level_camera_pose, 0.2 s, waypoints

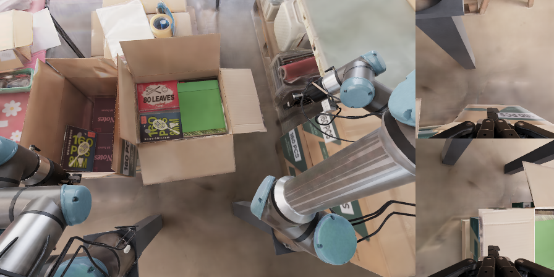R 385 751 343, -47 88 -8, -87 -47 -12, 0. L -391 718 26, 0 99 -16, -100 0 -5, 0. Camera 1156, 8 96 26, 100 -8 0
R596688336453588492413453488000 L402680257500599484400500495000

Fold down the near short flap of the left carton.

R596693336450586492415449488000 L402686255500599484400500495000
